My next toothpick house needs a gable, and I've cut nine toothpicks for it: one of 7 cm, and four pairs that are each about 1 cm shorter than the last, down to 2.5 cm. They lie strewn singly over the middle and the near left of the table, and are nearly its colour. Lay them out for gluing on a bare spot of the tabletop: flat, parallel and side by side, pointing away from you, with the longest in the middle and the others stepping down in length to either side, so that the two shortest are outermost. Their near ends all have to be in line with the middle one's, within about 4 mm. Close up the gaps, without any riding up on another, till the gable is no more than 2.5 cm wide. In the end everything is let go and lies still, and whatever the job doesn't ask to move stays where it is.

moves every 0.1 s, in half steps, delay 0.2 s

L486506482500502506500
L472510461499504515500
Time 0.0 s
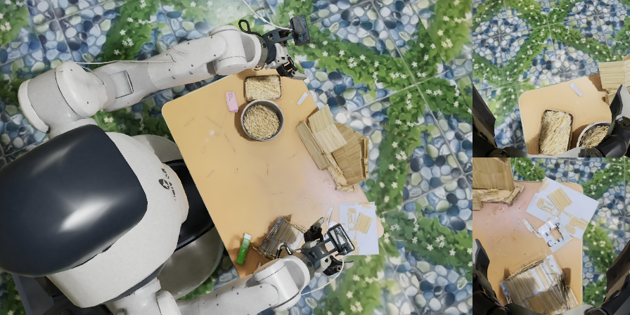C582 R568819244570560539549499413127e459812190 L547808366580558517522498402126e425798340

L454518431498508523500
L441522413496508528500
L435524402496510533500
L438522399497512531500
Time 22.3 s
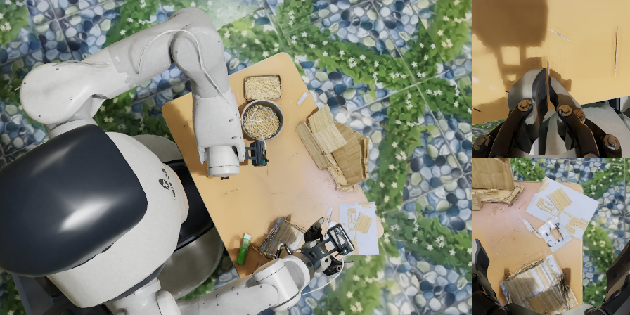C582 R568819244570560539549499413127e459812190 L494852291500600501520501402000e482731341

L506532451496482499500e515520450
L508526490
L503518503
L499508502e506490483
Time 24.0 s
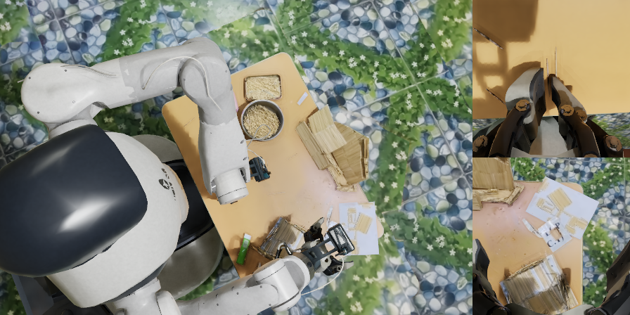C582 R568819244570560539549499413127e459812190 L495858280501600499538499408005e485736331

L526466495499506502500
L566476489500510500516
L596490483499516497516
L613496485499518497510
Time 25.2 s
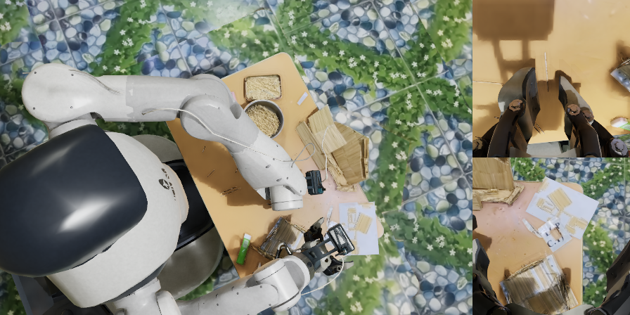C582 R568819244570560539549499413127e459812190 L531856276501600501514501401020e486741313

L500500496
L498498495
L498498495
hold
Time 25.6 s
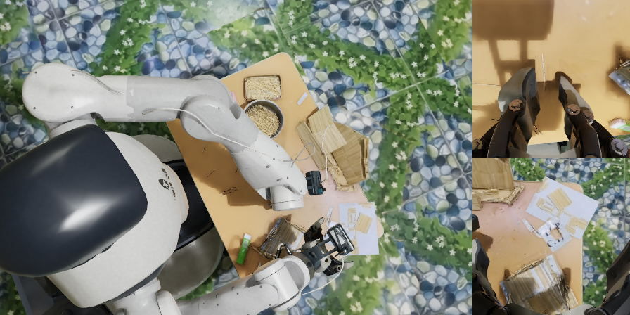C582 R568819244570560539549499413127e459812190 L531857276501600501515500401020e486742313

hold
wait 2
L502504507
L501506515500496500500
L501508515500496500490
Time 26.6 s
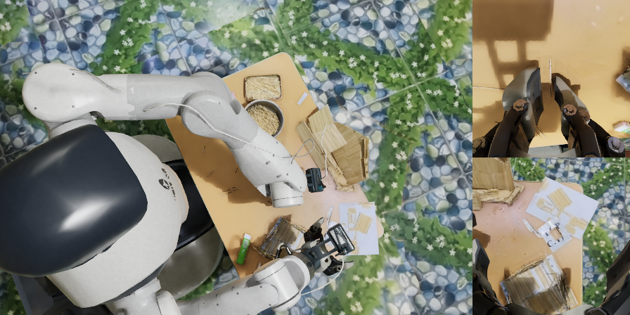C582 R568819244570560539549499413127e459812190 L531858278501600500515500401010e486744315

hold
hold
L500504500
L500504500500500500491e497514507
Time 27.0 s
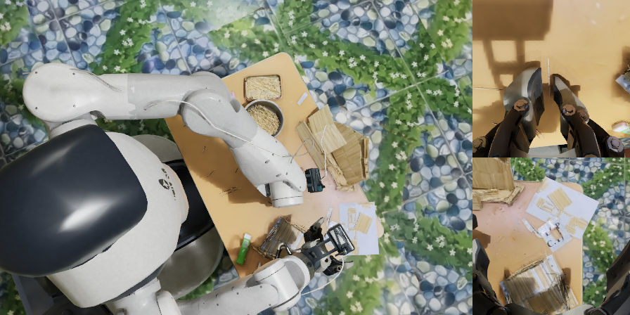C582 R568819244570560539549499413127e459812190 L531858277501600500516499401009e486745316

L500504500500500500492e496514509
L496502500
L496502500
L495502502
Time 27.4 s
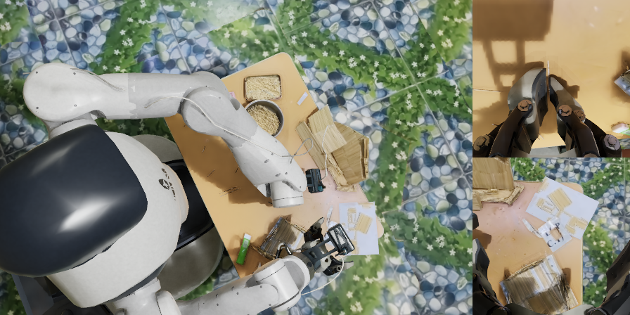C582 R568819244570560539549499413127e459812190 L531858277501600499516499401000e485747317

L495502502
L497484501
L497464501
L504468500
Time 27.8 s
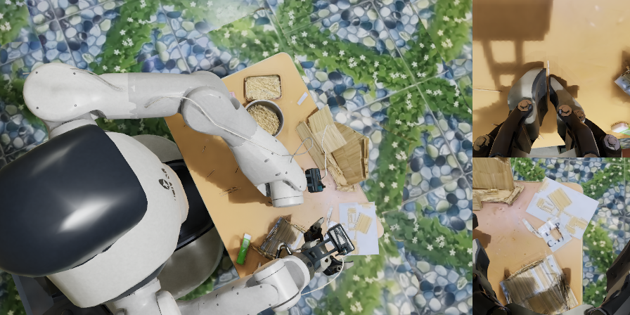C582 R568819244570560539549499413127e459812190 L530858278500600500516500401000e485746318

L504486500
L503496499
L504496500
L504496500
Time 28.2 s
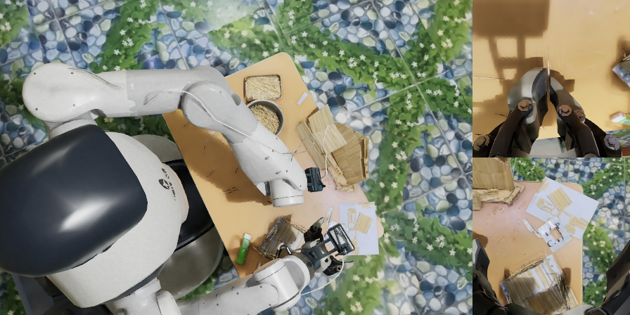C582 R568819244570560539549499413127e459812190 L530855278500600500516500401000e486743319

L504496500
L504498500
hold
hold
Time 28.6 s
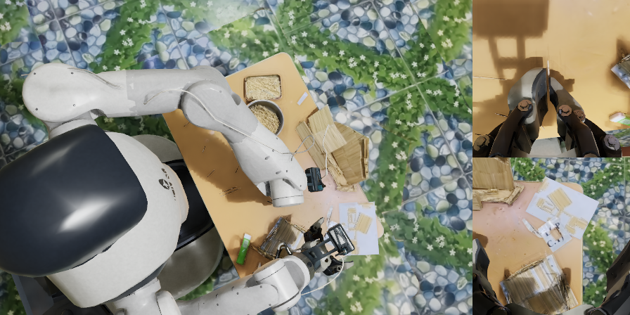C582 R568819244570560539549499413127e459812190 L531854278500600499516499401000e486743319

hold
hold
L477492500500496500500
L454486497500492500500
L413488497499486502500
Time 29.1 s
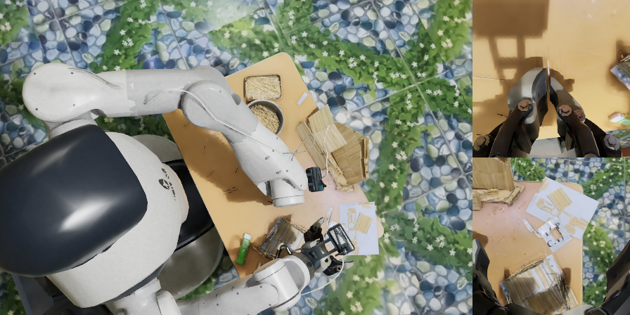C582 R568819244570560539549499413127e459812190 L530854278501600500517500401000e486743320

L383496494499480502500
L364504491497480503500
L364508486495480502500e477528560
L406522490497488503500e490512520
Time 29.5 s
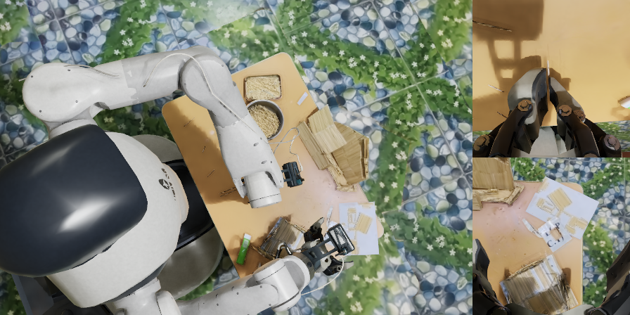C582 R568819244570560539549499413127e459812190 L513853278502600502530501404000e484743332

L449534500501498503500
L481528504
L491518501
L500508500e511480483
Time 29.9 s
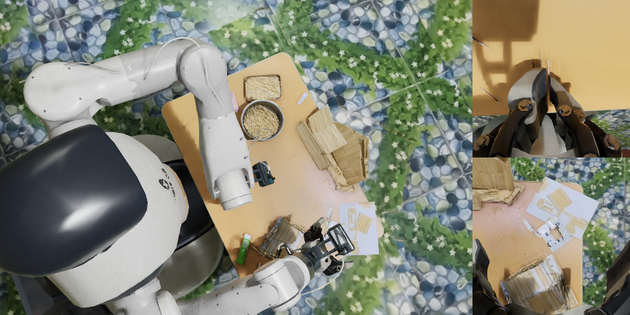C582 R568819244570560539549499413127e459812190 L497857276500600500537500407000e482747337

Le511476483
L506500507
L502500505
hold
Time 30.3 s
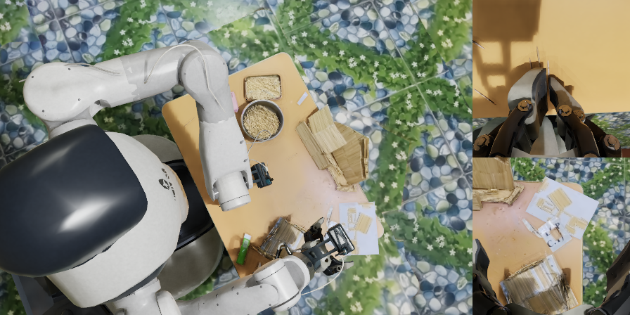C582 R568819244570560539549499413127e459812190 L497858276500600500537500407000e482746335

hold
L500502500500500500514
L500502500500500500507
L500500500
L500498500e512464475
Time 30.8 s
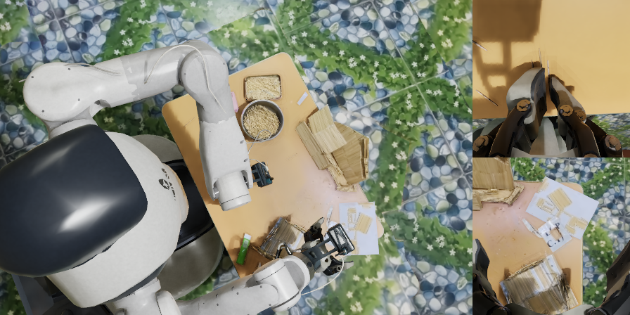C582 R568819244570560539549499413127e459812190 L497858276500600500537500407008e483745334

L500490500e516450470
L503482508
L493474523501498498500
L479466537501494498500e498446523
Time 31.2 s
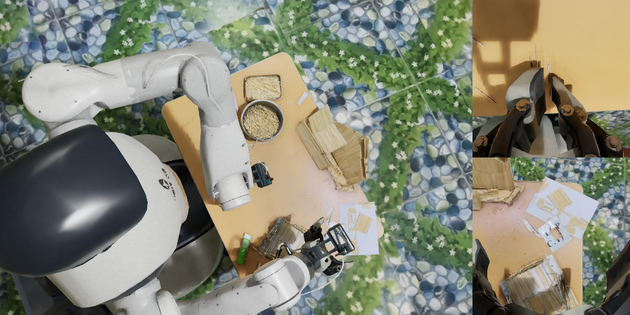C582 R568819244570560539549499413127e459812190 L497857276500600500537500407005e484739333

L458476576500486500516e488442549
L442490613503484499516
L428500631502480501510
L422500624499478502500
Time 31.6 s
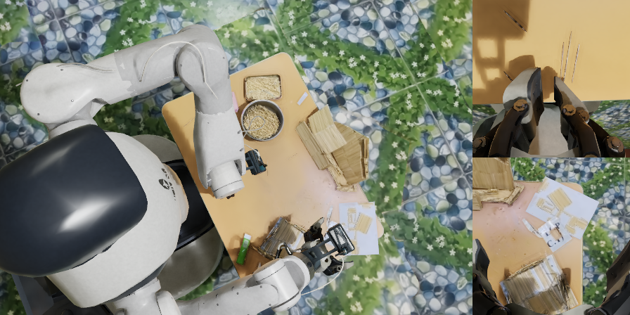C582 R568819244570560539549499413127e459812190 L490852290502600500545499411018e481731341

L424500625501478503500
L424500625501478503500
L429502618501480503500
L429506612501480503500
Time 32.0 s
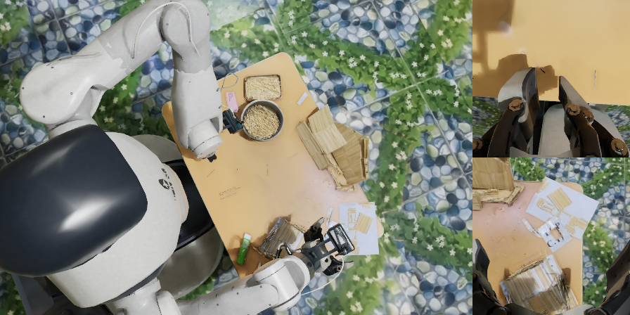C582 R568819244570560539549499413127e459812190 L476852314502600499558499418020e471726359

L452518574501486503500e447504550
L472528541501492503500e470522527
L489520513
L494508504
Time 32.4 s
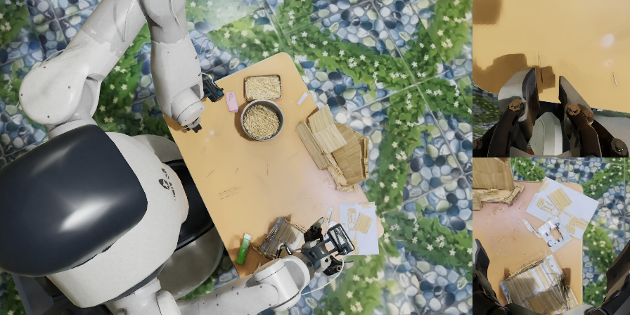C582 R568819244570560539549499413127e459812190 L466856330501600500565500424020e461724370

hold
hold
hold
L500506504500496500490
L501510509500494500490
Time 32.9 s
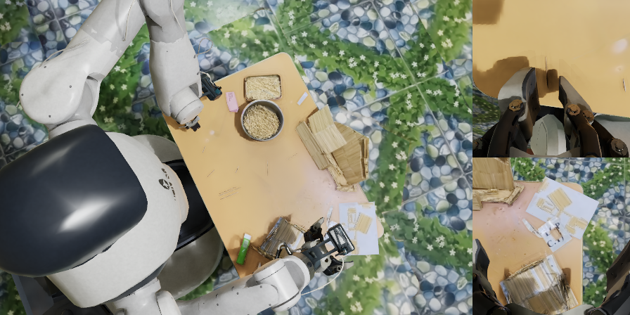C582 R568819244570560539549499413127e459812190 L466856330500600500565500424020e460726371

L502510507500496500493
L501508503
L500506500
hold
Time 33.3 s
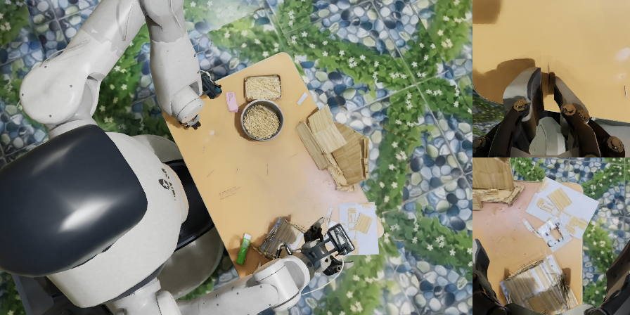C582 R568819244570560539549499413127e459812190 L466858332500600500567500426009e460727371

hold
hold
L498502499500500500492
L498502499500500500492
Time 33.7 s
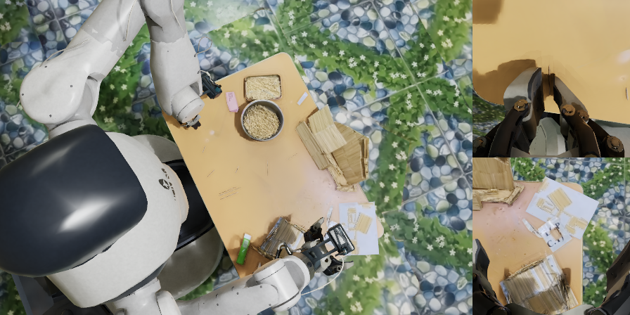C582 R568819244570560539549499413127e459812190 L466858332500600500567500426009e460728371

hold
hold
hold
hold
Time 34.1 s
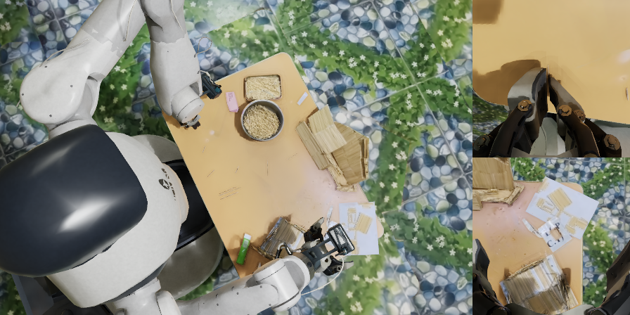C582 R568819244570560539549499413127e459812190 L466859332500600500567500426000e459727371

L500482500
L500464500
L503470499
L503488499
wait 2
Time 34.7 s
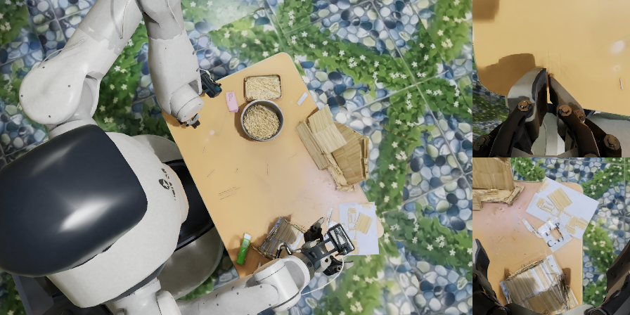C582 R568819244570560539549499413127e459812190 L466854331500600500567500426000e459724371

hold
L509490482498504499500
L519484462498508499500
L542488424500514500500
L558496398501520498500
L567500382497524497500
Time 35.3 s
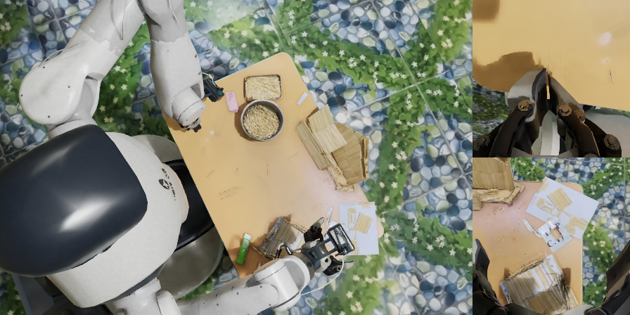C582 R568819244570560539549499413127e459812190 L468853327500600500565501424000e462724369

L563500385498524499500
L563500385498522499500
L564498383499522497500
L563504387499522497500
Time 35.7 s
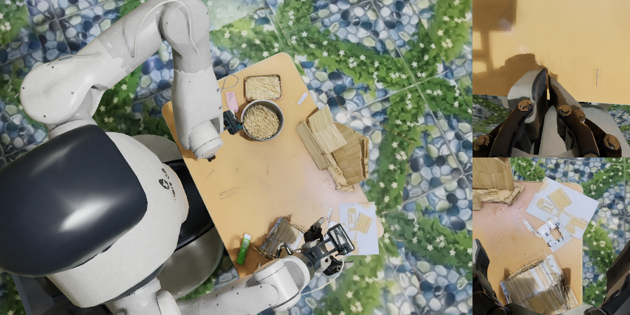C582 R568819244570560539549499413127e459812190 L480852305500600501552501415000e474729355

L562510389498522499500
L542522424498514499500
L525532456499506497500e517516440
L508528486e511504459
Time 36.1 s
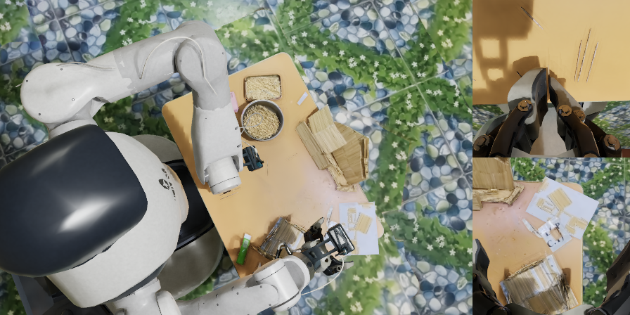C582 R568819244570560539549499413127e459812190 L491854285500600500539500408000e483733338

L504516500
L505506504
hold
hold
